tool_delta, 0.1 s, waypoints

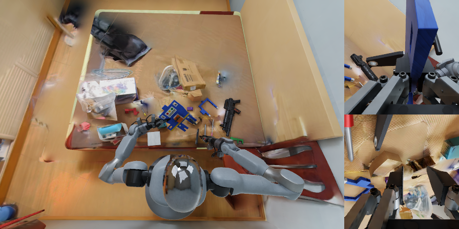R 270 1244 224, -44 79 43, -90 -39 -19, 33. L -9 1081 330, 94 -20 27, 7 -66 -75, 8. Camera 1454, 1 95 32, 100 -1 0

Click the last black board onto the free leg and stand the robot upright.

R556501535535512513501 L499500484513533483492
